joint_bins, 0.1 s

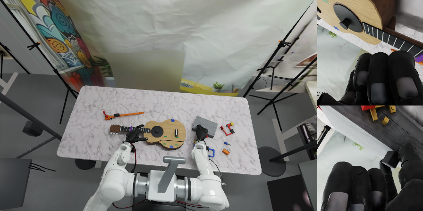R joints -99 -67 74 -88 -97 26 -4, 492 -297 64, 59 14 -79, -79 29 -54, 26, tips 17 -135 209, 30 -156 193, 12 -122 113, 25 -126 115, 25 -115 98. L joints 122 -62 -88 -124 36 10 -9, 371 158 163, 22 -87 -43, 92 33 -21, 93, tips -58 107 197, -54 228 195, -9 130 109, -4 126 98, 9 126 85. Camera -80 13 1416, 50 3 -87, 7 -100 0

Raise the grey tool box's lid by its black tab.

131 133 130 117 134 116 152 49 129 129 128 128 129 127 128 128 128 128 128 128 128 128 128 128 128 128 128 128 128 128 255 128 128 128 128 128 128 128 128 128 128 128 128 128 128 128
